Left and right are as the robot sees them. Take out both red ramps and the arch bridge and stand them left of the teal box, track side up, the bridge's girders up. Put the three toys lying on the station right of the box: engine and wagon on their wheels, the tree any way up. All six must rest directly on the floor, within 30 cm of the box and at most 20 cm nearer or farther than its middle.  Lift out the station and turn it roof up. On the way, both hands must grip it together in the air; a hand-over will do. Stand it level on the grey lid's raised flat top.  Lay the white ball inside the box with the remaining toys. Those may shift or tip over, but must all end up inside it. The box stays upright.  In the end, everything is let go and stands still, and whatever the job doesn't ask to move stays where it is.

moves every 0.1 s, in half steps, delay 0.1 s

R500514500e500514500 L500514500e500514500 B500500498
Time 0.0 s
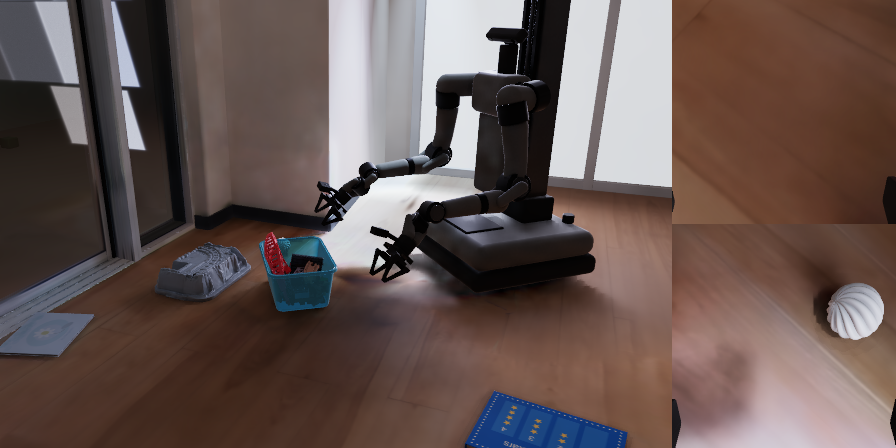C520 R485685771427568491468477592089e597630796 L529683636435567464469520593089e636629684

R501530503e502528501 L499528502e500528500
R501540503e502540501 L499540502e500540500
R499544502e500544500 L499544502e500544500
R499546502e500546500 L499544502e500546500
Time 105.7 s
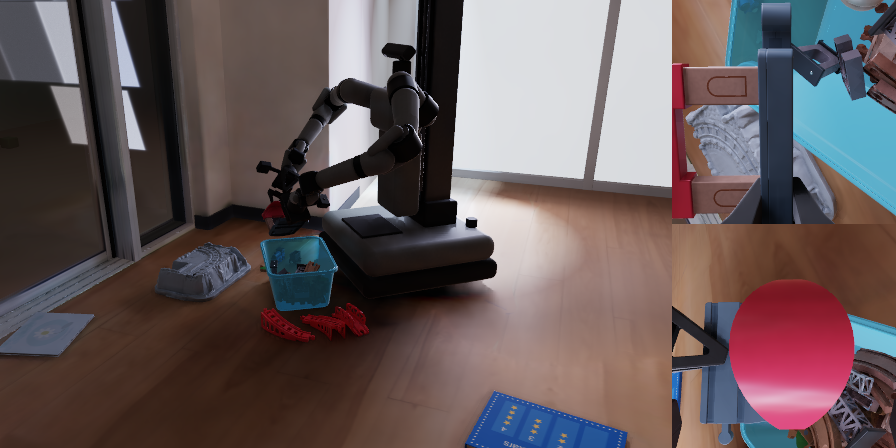C520 R452652727481541411451575545088e500584831 L463662694474575560536566434011e545585638

R486516463
R492512469
R492512474
R494510476
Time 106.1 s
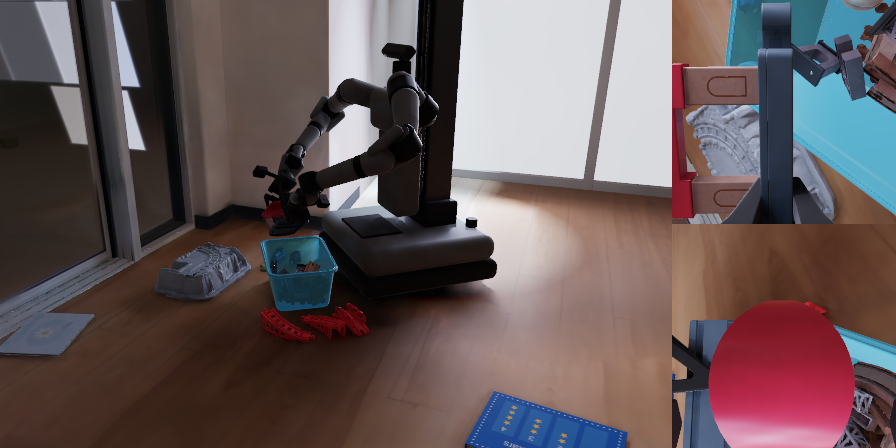C520 R449655721480541411451574545088e498592828 L463662694474575560536566434011e545585638

R495508479
R495506483
R495506485
R495506485
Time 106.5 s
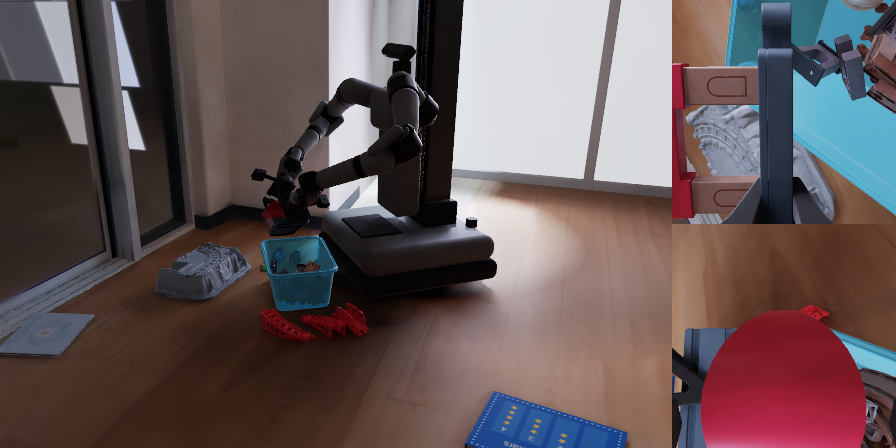C520 R448656718480541411451575545088e497596826 L463662694474575560536566434011e545585638

R495506485
R496504488
R498502495501500503460
R499500497501500503460
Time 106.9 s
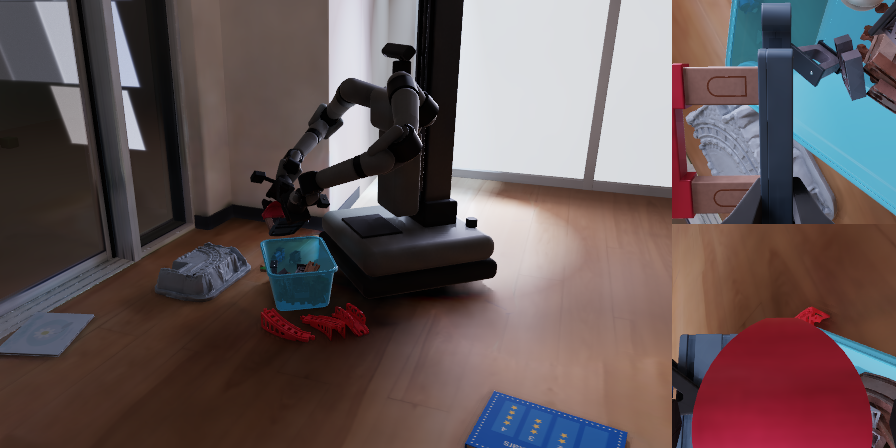C520 R448657715480541411451574545082e496598825 L463662694474575560536566434011e545585638

R499500497499500502460
R498502499499500502460
R498502499499500502460
R498502499500500500460
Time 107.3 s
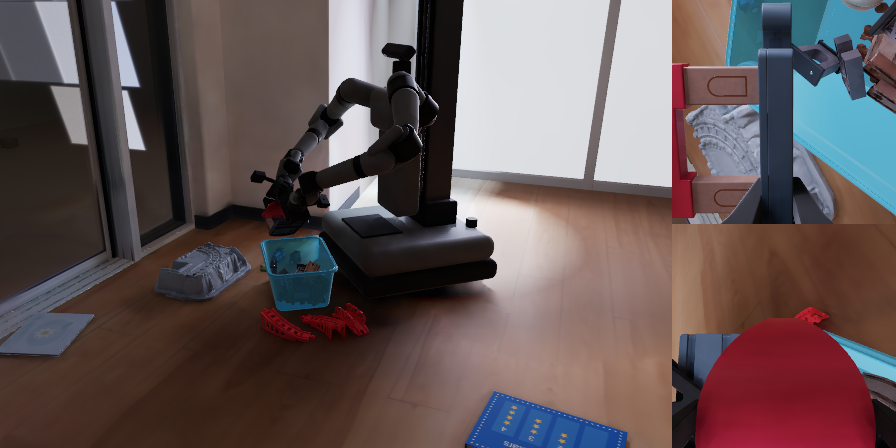C520 R448657715480541411450574545067e496598825 L463662694474575560536566434011e545585638

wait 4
L500502500500500500523
L500502500500502500523
L500502500500500500518
hold
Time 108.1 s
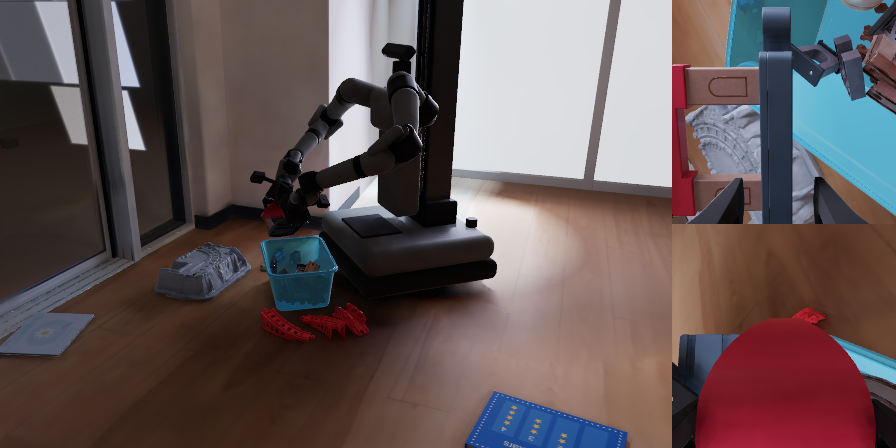C520 R447658716480541411451574546067e496598825 L463662694474575560536566434030e545585638

hold
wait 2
L505484485
L513466471
R471510509509504503490 L515462465
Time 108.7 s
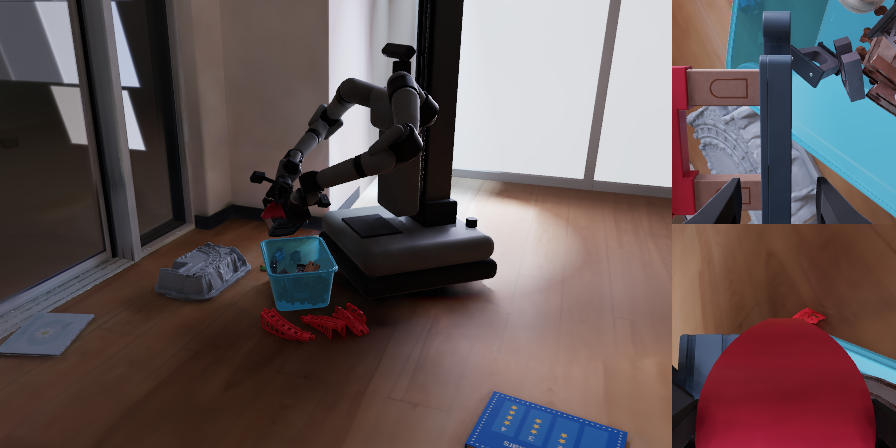C520 R447658716480541411451574546067e496598824 L464660693474575561537566434031e546584638

R442518520521508507490 L510464467
R405526534531512513490 L514482460
R385522538537512515490 L519494447
R378524537537514515490 L529508419
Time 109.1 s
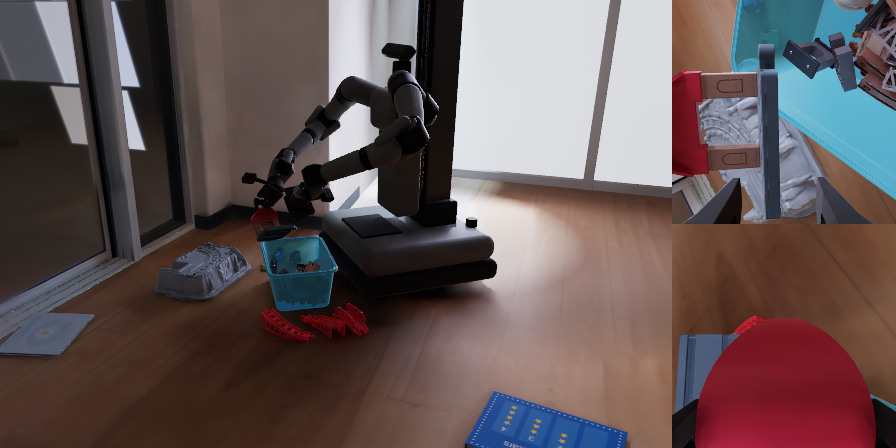C520 R435663721473555421451563560067e493599821 L467654687474574562536567435031e549579636

R380522534536514517490 L538514394
R384526533537514515490 L539516397
R384524533538514513490 L538518412
R380520532537512515490 L528514440
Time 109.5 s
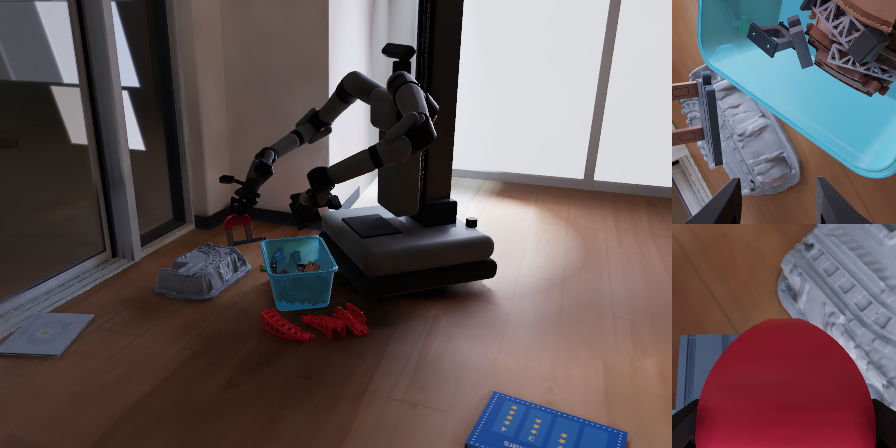C520 R411670730460571442452538580067e485601810 L472655669473575561535566434031e554576635

R381520530537512515490 L520512456
R393518526533512514490 L512508479
R405516517529510513490 L507506487
R432510508520506509490 L506506494
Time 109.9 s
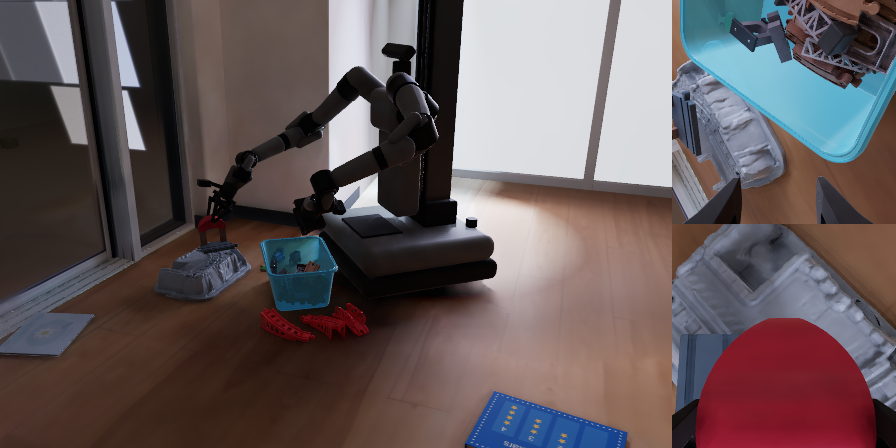C520 R388676739448579468458509590067e478602793 L475656662473575561536566434031e555577634

R454504498513504505490 L506506494
R476500491506502502490 L505506493
R491494490 L504506495
R497496497 L504506495
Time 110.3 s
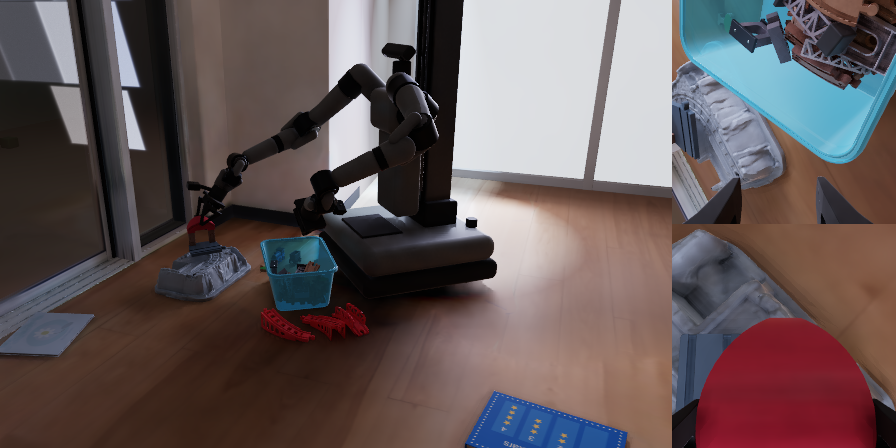C520 R380677740445580477461500592067e474599781 L475656662474575561536566434031e555577634

R497498501 L503504497
hold
hold
hold
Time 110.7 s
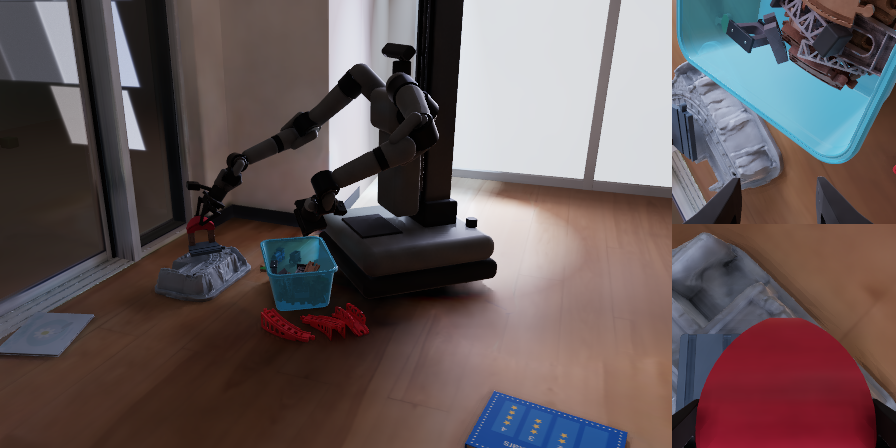C520 R380677740444580476461500592067e474599780 L476656661474575561536566434031e555577634

hold
hold
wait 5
R501520498501498503490
R504536495
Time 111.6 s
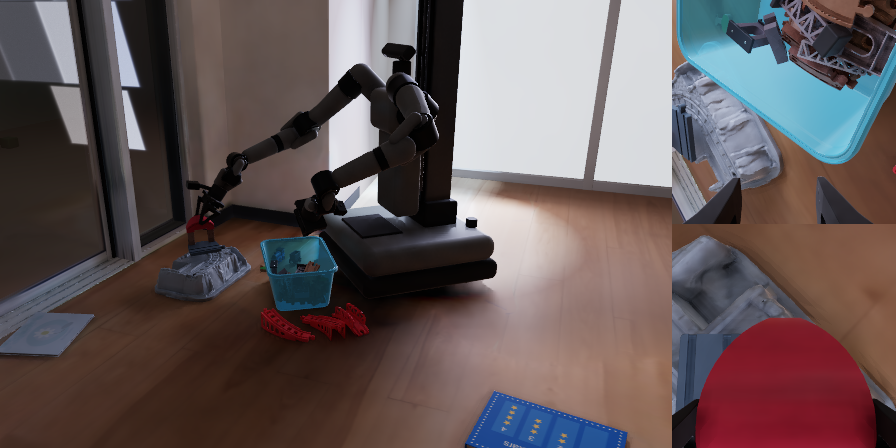C520 R379677740444579476461500592067e474599780 L476656661474575561536566434031e555577634

R511546493
R512542489
R510536491
R506530494
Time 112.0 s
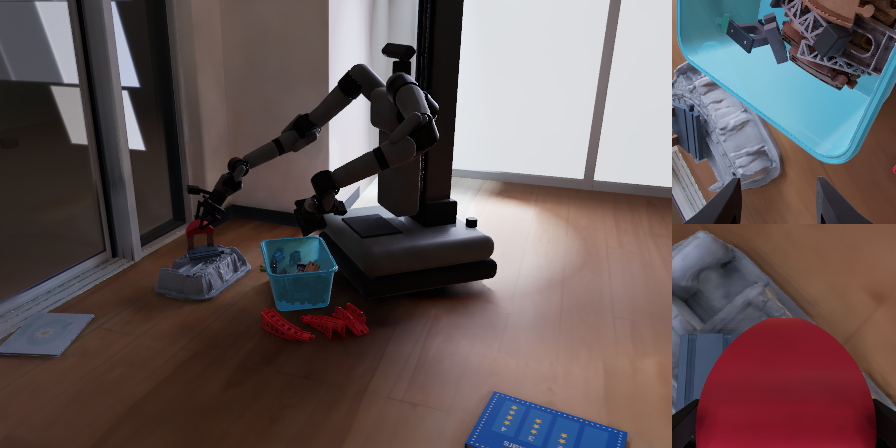C520 R379681739443579476460499592067e475601777 L476656661474575561536566434031e555577634

R505520493498498499523
R506514496498498499523
R505512498501500498521
R506514500
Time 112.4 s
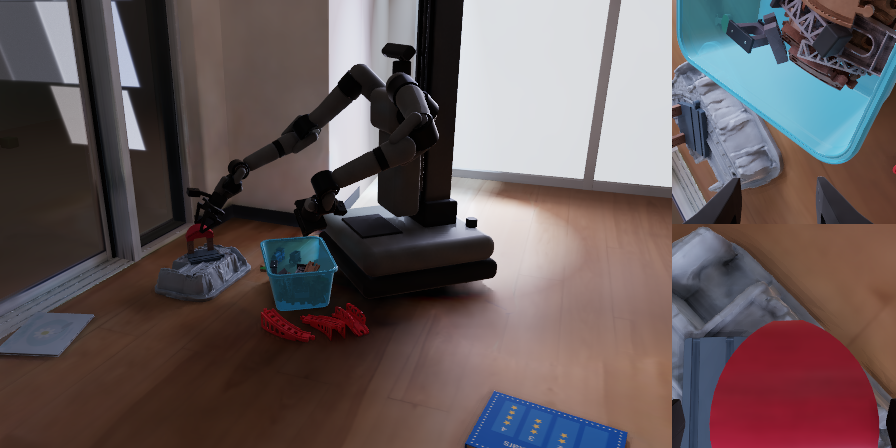C520 R379683739443578476460499592087e475601775 L476656661474575561536566434031e555577634

R507514498
R507512498
R505510498
R504510499
R504508499
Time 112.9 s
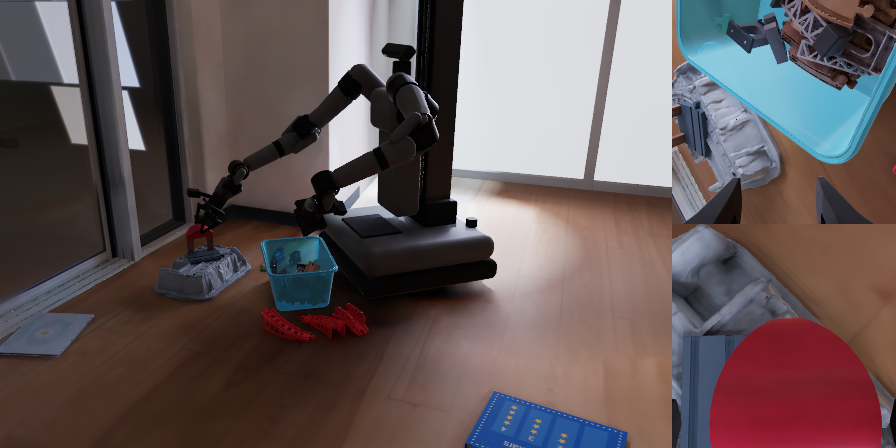C520 R379683739443579476460499592089e475601775 L476656661474575561536566434031e555577634

R502506501
R501504503
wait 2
R499494508
R499486515
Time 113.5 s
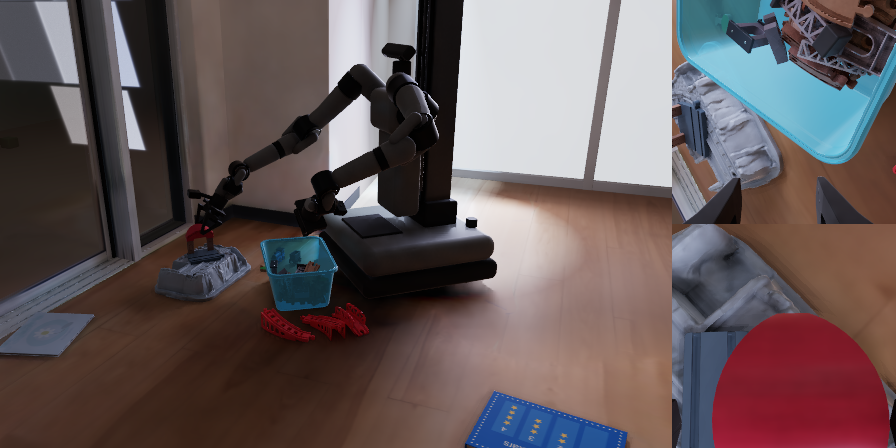C520 R380684738444579476460499591089e475601776 L476656661474575561536566434031e555577634

R505466517
R508450518
R509426516
R508410520
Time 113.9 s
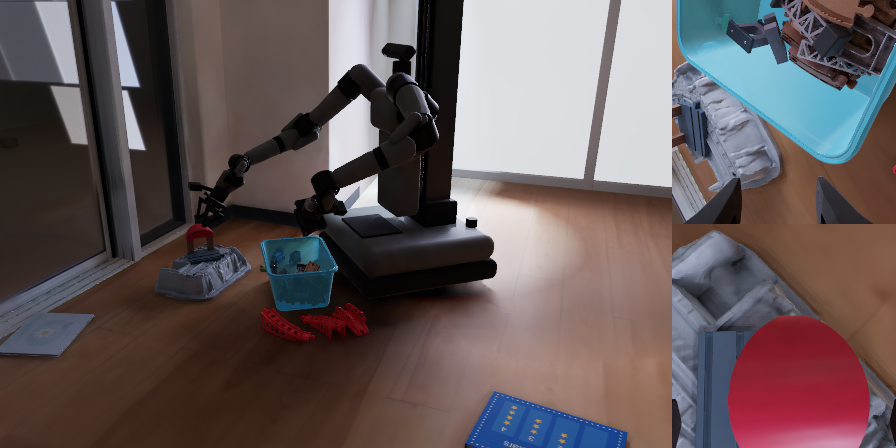C520 R382676739444579475459500591089e475600784 L476656661474575561536566434031e555577634

R505424517
R497440514
R499472508
R501490504
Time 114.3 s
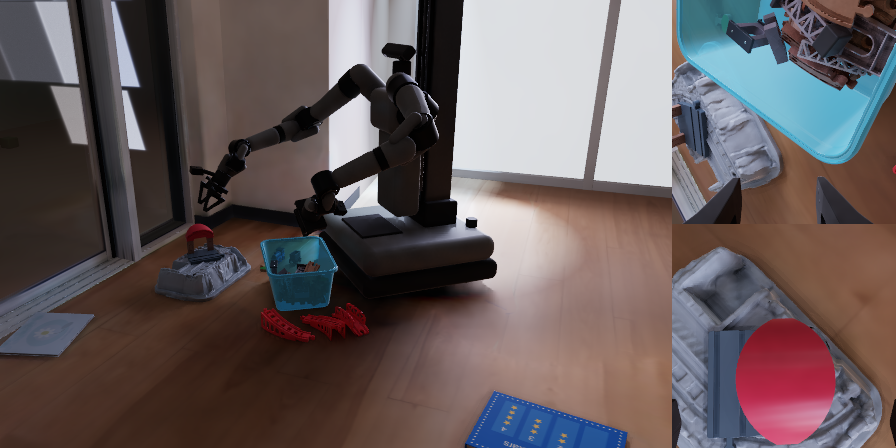C520 R383664741444579476460500592089e476597792 L476656661474575561536566434031e555577634

hold
hold
hold
hold
hold
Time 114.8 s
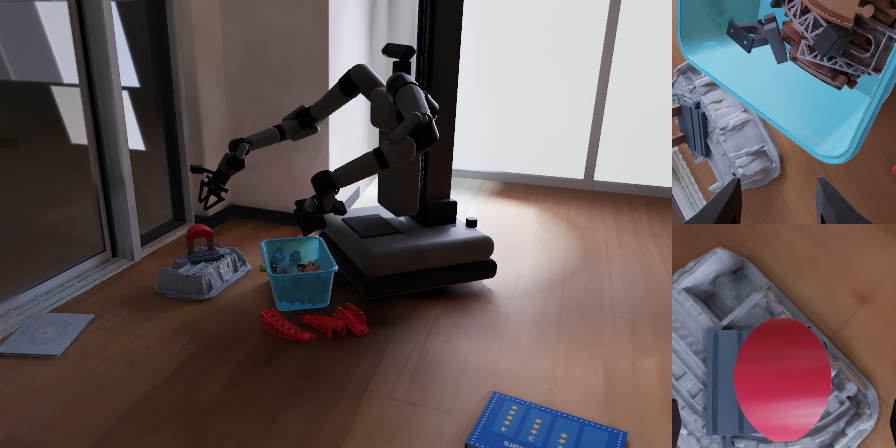C520 R383663742444579476460499592089e476596793 L476656661474575561536566434031e555577634

hold
hold
hold
hold
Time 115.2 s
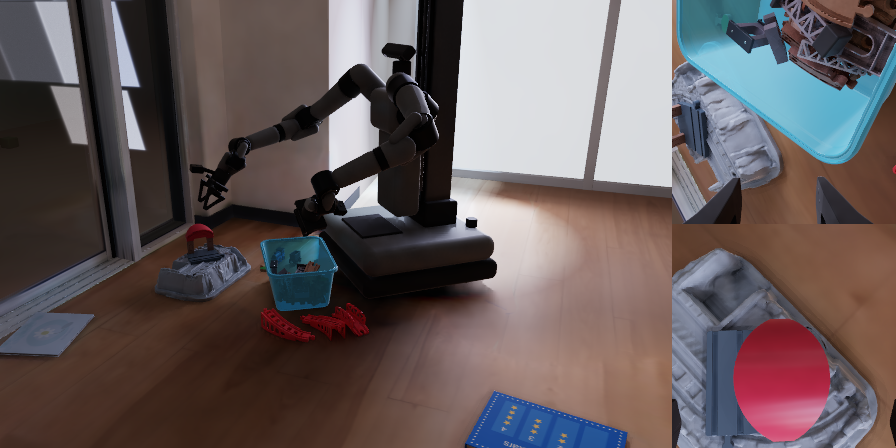C520 R383663742444579476460499592089e476596793 L476656661474575561536566434031e555577634

hold
hold
hold
hold
